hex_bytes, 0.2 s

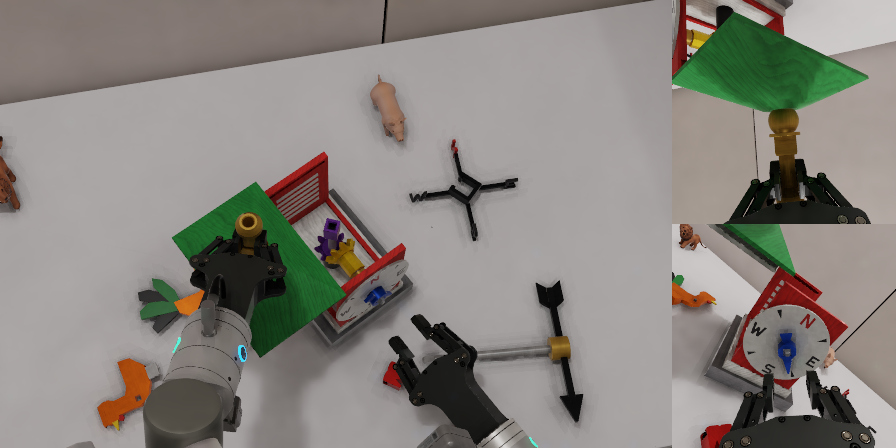R 83 970 277, -60 2 80, 62 -62 48, 31. L -84 809 328, 11 53 84, -99 0 14, 14. Camera 1065, 0 92 39, 100 0 0

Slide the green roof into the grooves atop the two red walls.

8008008008008008008F68167CE84380D7F47EBFFF
